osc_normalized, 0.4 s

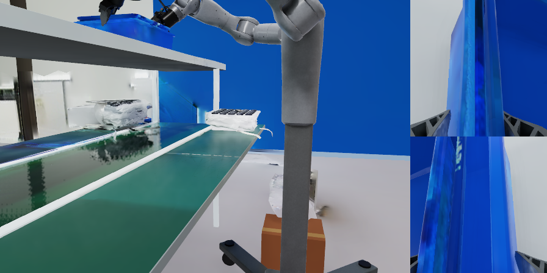R 653 -62 483, 60 42 -68, 3 -86 -50, 54. L 640 272 484, 64 -37 -68, 3 -87 50, 32. Camera -31 1240 269, 31 -94 -17, -95 -31 -1

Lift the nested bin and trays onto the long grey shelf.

[-0.001, 0.003, -0.045, 0.000, 0.000, 0.000, 0.69, -0.004, 0.001, -0.046, 0.000, 0.000, 0.000, 1.00]
